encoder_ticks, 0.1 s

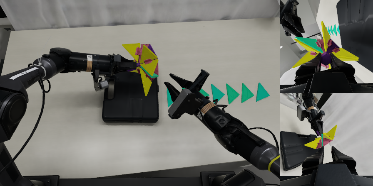R joints 27 66 -21 -16 -26 -33, 292 -123 242, 81 54 -24, 53 -48 70, 22. L joints -15 116 -72 92 -62 57, 377 -2 191, 11 -95 -31, 34 33 -88, 26. Camera -4 2 762, 44 -5 -90, -3 -100 4
2352,2802,1805,1863,1747,1675,22,1879,3368,1230,3091,1339,2692,26

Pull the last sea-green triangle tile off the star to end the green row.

2401,2839,1783,1903,1767,1687,22,1879,3368,1230,3091,1339,2692,0
